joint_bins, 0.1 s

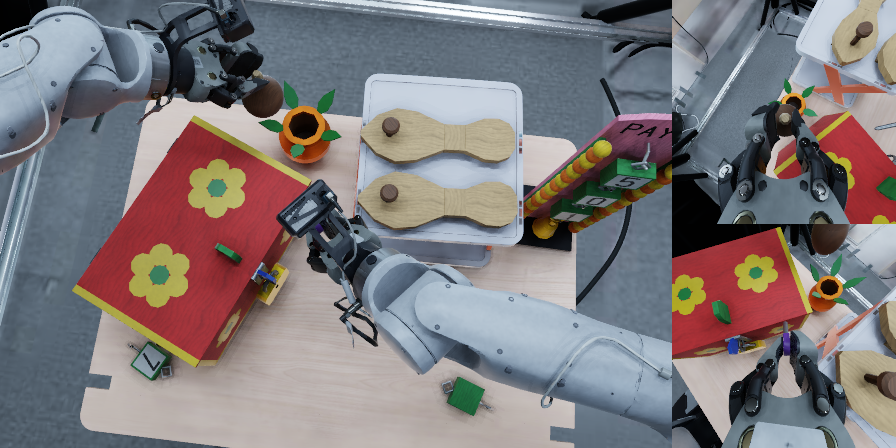R joints -18 -53 -5 -112 -22 30 27, 408 51 199, 50 60 -62, 76 -65 -1, 9. L joints -10 -53 31 -62 4 -36 -6, 600 156 245, 38 -67 -64, -87 -49 1, 15. Camera 230 0 943, 24 3 -97, 12 -99 0

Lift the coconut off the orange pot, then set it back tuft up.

132 119 130 137 132 132 136 0 126 132 129 129 129 123 128 6
